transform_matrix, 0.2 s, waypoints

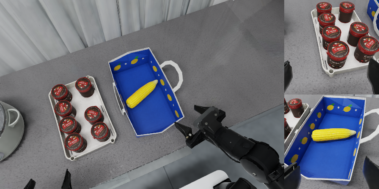R 278 -204 218, 80 26 -54, 29 -96 -3, 75. L 270 233 204, 83 -19 -53, -23 -97 -1, 91. Camera 162 -7 793, 39 -15 -91, -39 -92 -1
right matrix: 0.521 0.292 0.802 0.278 0.129 -0.956 0.265 -0.204 0.844 -0.035 -0.535 0.218; gripper: 0.075
left matrix: 0.512 -0.225 0.829 0.270 -0.124 -0.974 -0.188 0.233 0.850 -0.007 -0.527 0.204; gripper: 0.091

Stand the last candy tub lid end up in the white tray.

right matrix: 0.529 0.269 0.805 0.272 0.153 -0.963 0.221 -0.219 0.835 0.007 -0.551 0.202; gripper: 0.076
left matrix: 0.511 -0.226 0.829 0.270 -0.125 -0.974 -0.188 0.233 0.850 -0.008 -0.526 0.204
